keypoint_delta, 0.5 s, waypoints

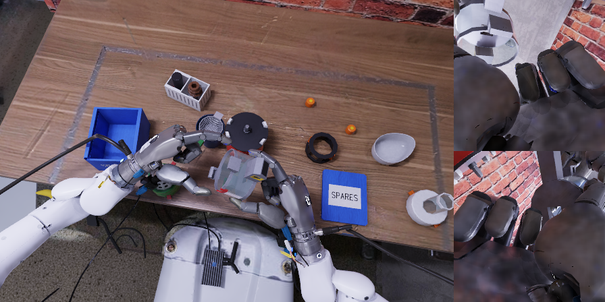R 35 616 177, -90 9 42, -37 31 -87, 87, tips -62 -116 233, -65 -218 232, -20 -138 138, 3 -141 131, 16 -149 122. L -19 595 194, 92 25 -31, 38 -32 87, 93, tips -83 120 213, -86 228 212, -36 150 119, -14 155 117, 2 161 108. Camera 810, 0 93 36, 100 0 0

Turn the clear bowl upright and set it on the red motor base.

R500500500484514463516487537t500500500 L520504493502498503499501495t500501500
